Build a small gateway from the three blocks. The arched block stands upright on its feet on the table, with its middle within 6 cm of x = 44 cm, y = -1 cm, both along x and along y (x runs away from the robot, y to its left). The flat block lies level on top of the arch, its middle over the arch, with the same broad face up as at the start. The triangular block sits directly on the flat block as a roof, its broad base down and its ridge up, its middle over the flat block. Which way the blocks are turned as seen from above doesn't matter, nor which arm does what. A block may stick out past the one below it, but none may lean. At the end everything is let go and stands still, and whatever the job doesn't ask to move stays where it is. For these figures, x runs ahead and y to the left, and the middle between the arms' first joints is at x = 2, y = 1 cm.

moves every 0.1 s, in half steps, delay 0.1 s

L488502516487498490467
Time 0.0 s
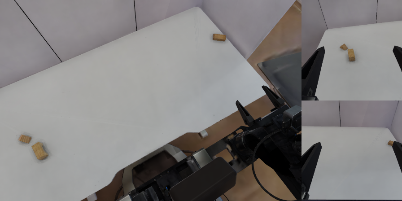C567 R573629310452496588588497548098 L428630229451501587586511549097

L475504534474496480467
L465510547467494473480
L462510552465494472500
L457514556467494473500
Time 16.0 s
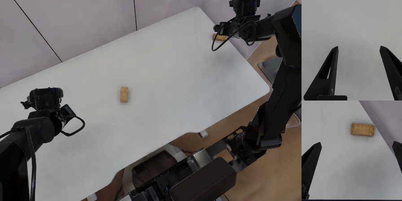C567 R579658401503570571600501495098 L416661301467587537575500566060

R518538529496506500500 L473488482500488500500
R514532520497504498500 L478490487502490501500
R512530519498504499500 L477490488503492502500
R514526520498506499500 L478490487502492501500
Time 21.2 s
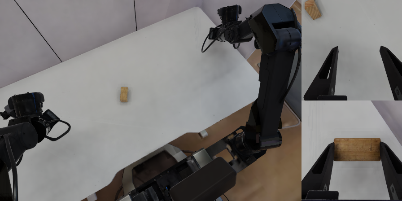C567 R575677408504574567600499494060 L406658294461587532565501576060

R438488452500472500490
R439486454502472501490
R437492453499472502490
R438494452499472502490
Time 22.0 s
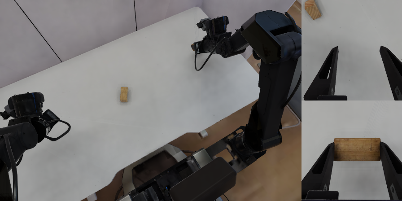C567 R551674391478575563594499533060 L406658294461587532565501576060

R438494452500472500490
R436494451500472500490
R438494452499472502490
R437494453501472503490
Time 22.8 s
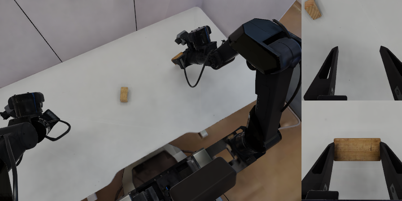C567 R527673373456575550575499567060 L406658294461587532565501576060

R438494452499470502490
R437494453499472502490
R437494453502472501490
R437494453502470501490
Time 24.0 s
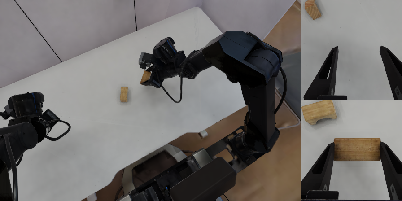C567 R490670346435574517525499597060 L406658294461587532565501576060

R446502459500474500490
R462502470500482500490
R469506477498490499490
R473510479497492501490
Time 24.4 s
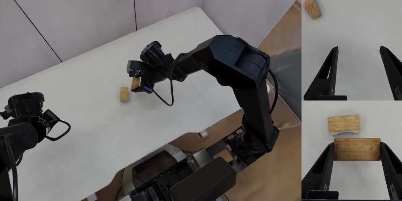C567 R481670339434574508511499599060 L406658294461587532565501576060

R473512479499490502490
R480510483500492500490
R482506487
R484504488500496500490
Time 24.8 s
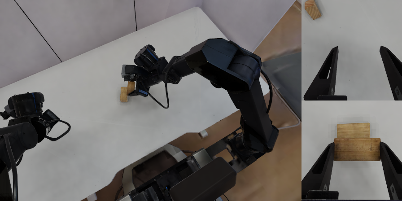C567 R477671335433574504505499600060 L406658294461587532565501576060

R487506487500494500490
R487508490
R489508491498496499490
R489506491
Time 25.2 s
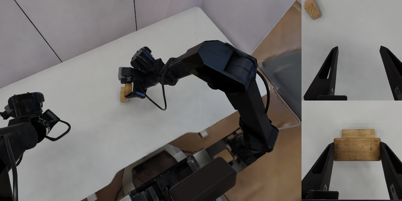C567 R474672334433574502503499600060 L406658294461587532565501576060

R494502494
R498502496
hold
hold
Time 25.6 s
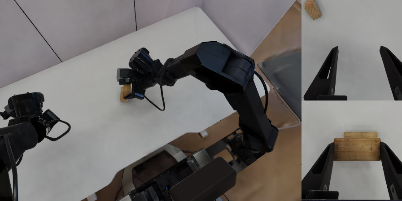C567 R473672333433574502502500600060 L406658294461587532565501576060

R491512504
R484520507
R484524507
R485520505
R487514506
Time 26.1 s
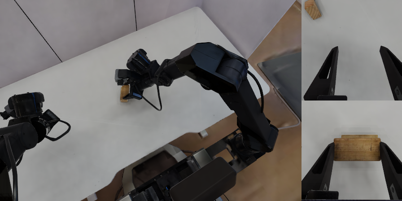C567 R471676334434575501502500600060 L406658294461587532565501576060

R488512505
R491508504
R495510501
R497512501
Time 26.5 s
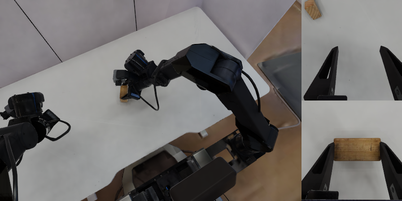C567 R469678335434575501501500600060 L406658294461587532565501576060

R500512500
R501510498500500500532
R501506498500502500532
R501504498500500500527
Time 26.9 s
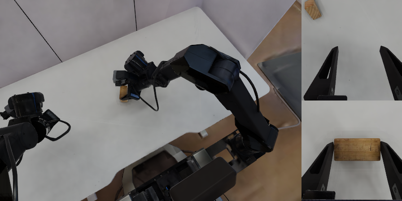C567 R468679335433574501502500600073 L406658294461587532565501576060

R503502499500500500508
hold
hold
hold
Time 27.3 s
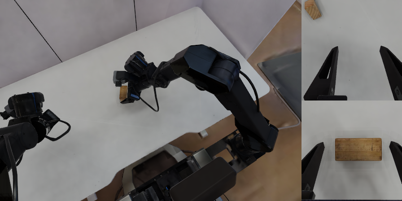C567 R468679334433574501502500600090 L406658294461587532565501576060

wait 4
R507480500 L476506490500492500500
R513458498 L453514481500486500500
R534446497500504500500 L448518478498484499500
R550444497502510501500 L454518480498486499500
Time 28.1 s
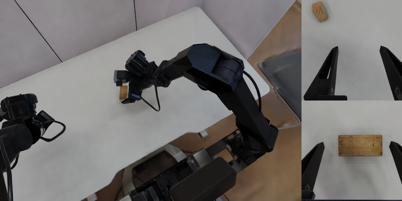C567 R470676334433575501502500600090 L400659292459586530560500580060

R563454495500512500500 L461518484498486499500
R569466494500512500500 L461516484498486499500
R572472496502512501500 L460516486500488500500
R575476495500512500500 L458516485500488500500
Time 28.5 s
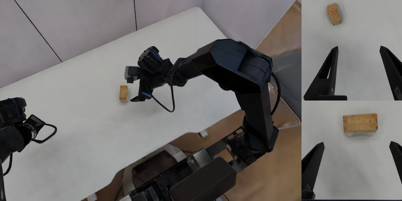C567 R482668332434575506509500600090 L393662289457587526553501585060

R576480494500512500500 L458516485500488500500
R577482495500514500500 L460520486498488499500
R577484495500514500500 L460520486498488499500
R576484496500512500500 L461522487500486500500
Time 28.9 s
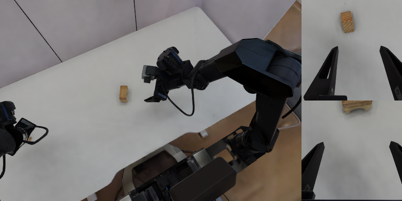C567 R497664330434575511516500599090 L385665286455587522545501589060

R575486495502512501500 L462522489500486500500
R570486495502512501500 L464522490498488499500
R547490495500508500500 L476516493500492500500
R538492499500508500500 L483516497500494500500
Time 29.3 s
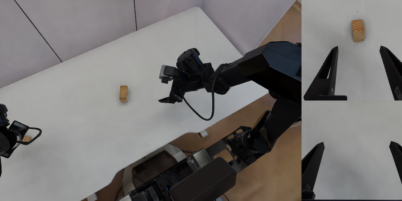C567 R510662329435574516524500597090 L378668284454587518538501593060

R538494499500508500500 L487518499500494500500
R539496497501506498500 L488522500498494499500
R531492499500504500500 L490518501
R523494500500504500500 L490512501500496500500
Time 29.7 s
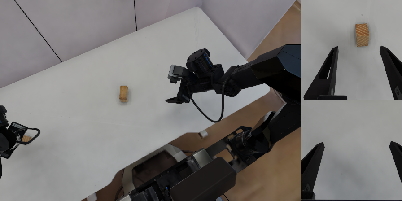C567 R516661329436574519528500596090 L376671283453587516535501594060

R520496498 L491510499
R518498497500504500500 L493510500
R519498500 L495510501500496500500
R519496500 L496510500
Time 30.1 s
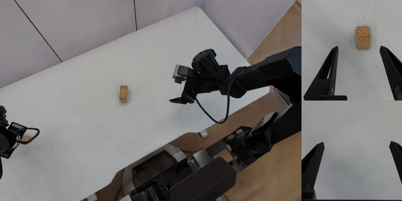C567 R520660328436575520530500596090 L374672283453587516533501595060

R516496500500504500500 L496510500
R510498499 L496506500
R505500499 L498504499
L500504500
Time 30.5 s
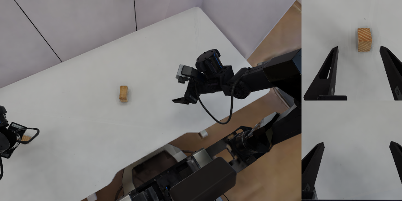C567 R522660328436574521531500595090 L373673283452587515531501595060

hold
hold
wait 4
L497520510500498500500
L493538517500496500500
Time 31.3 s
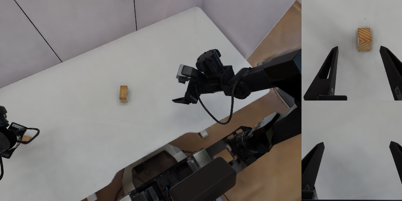C567 R522660328436574521531500595090 L373674284452587515531501595060

L495540513
L497534510
L498526511
L498522511500498500500
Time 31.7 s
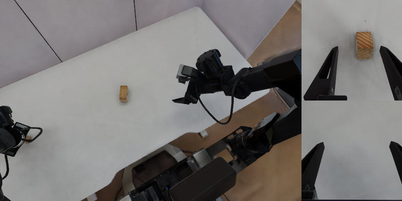C567 R522660328436574521531500595090 L372681286452587514529501596060

L499520506
L499516506
L499514506
L499514506
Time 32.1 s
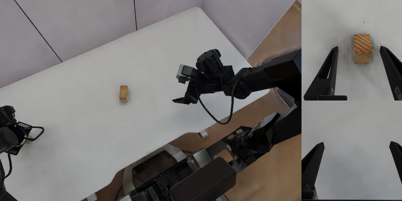C567 R522660328436574521531500595090 L371685287453587513529501596060

L500516504
L500512504
L501506503500498500460
L502502501500498500460
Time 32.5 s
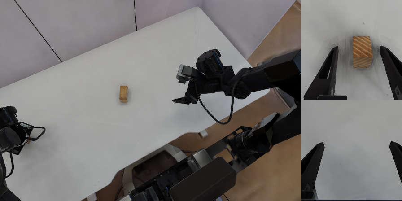C567 R522660328436574521531500595090 L371687287452587513528501596053

L502498504502500501460
L502500501500500500474
L502498501500500500477
L502498501500500500477
